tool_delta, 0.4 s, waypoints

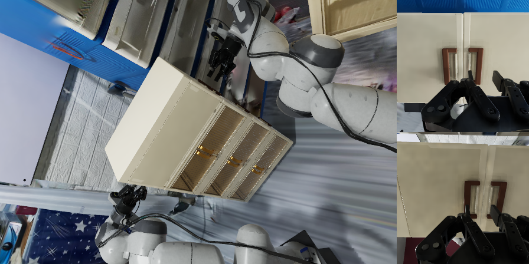R -529 663 611, -73 3 -69, 1 100 4, 42. L -953 643 226, 74 0 68, 0 -100 0, 42. Camera 1373, -63 67 39, 73 68 0

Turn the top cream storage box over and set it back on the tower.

R507483501503501503499 L500500502500500500500
